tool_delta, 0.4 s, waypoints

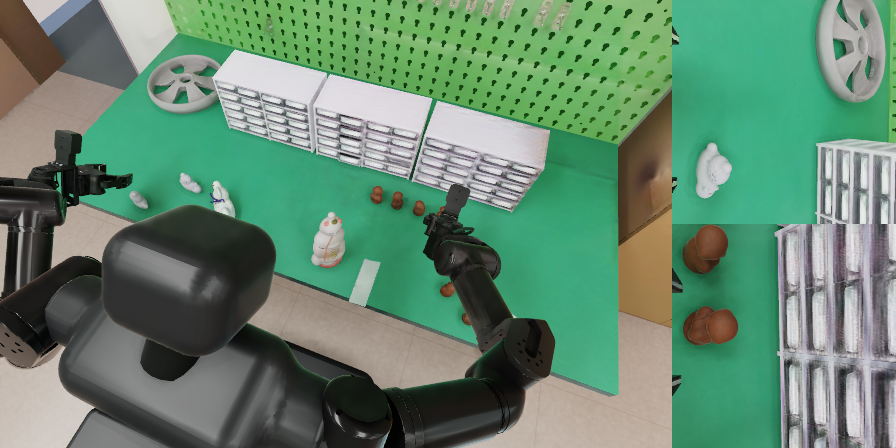R 307 952 557, 30 70 65, 91 0 -42, 53. L -601 853 655, 29 64 71, 93 -1 -37, 81. Camera 1040, 0 87 50, 100 0 0

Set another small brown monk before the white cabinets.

R390541385476508522501 L500500500500500500501
